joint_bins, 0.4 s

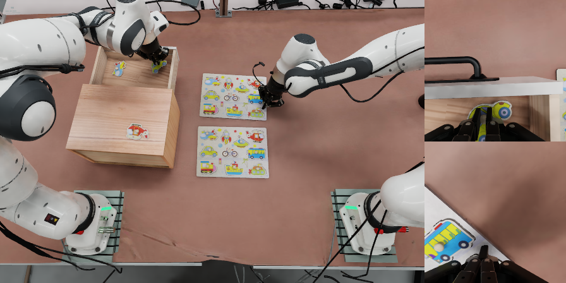R joints -14 43 46 -118 -20 142 87, 446 -173 20, -23 22 -95, -72 -70 1, 0. L joints -22 20 0 -112 3 137 -19, 589 283 158, 10 -1 -100, -11 -99 -1, 12. Camera -52 39 1041, 31 2 -95, 0 -100 -2

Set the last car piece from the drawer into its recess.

128 128 128 128 128 128 128 0 124 117 118 145 130 101 131 1
